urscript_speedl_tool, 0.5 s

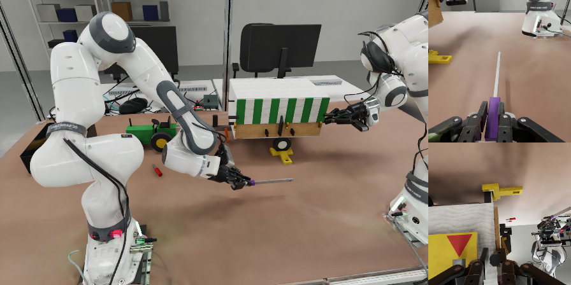R 544 540 1066, -95 31 -8, 8 -3 -100, 16. L 137 648 744, 87 47 15, 17 -1 -99, 16. Camera 723, 0 53 85, 100 -1 0

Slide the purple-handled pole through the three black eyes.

speedl(in_tool([0.000, 0.000, 0.000, 0.00, 0.00, 0.00]), a=5) # right
rq_move(205) # right
speedl(in_tool([0.011, -0.033, -0.023, 0.05, 0.04, 0.20]), a=5) # left
rq_move(254) # left
